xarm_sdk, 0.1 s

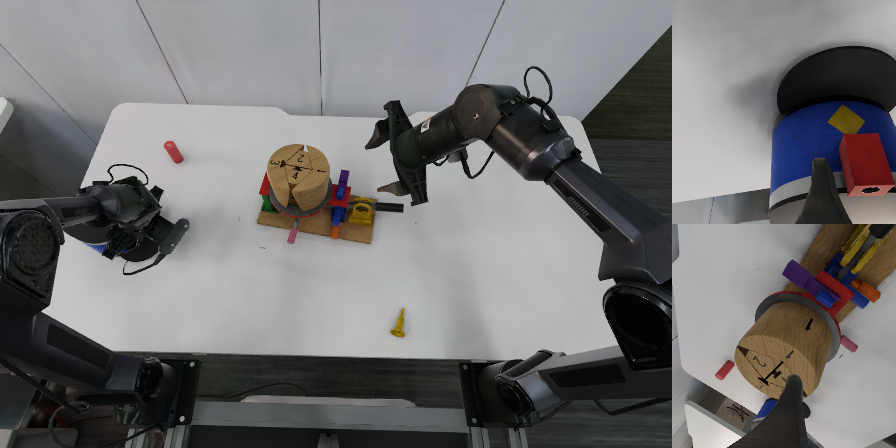R 341 -83 278, 26 46 -85, -87 -28 -41, 71. L 303 423 96, 20 47 -86, -92 39 -1, 47. Camera -12 3 765, 44 -2 -90, 0 -100 2
right.set_servo_cartesian([340.8, -83.4, 278.3, -154.3, 19.0, -63.5])
right.set_gripper_position(606)
left.set_servo_cartesian([303.1, 422.9, 96.1, -179.6, 30.5, -112.5])
left.set_gripper_position(406)

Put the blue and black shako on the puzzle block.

right.set_servo_cartesian([340.9, -83.4, 278.3, -154.2, 19.0, -63.5])
left.set_servo_cartesian([301.4, 426.6, 87.2, -180.4, 30.5, -112.7])
left.set_gripper_position(393)
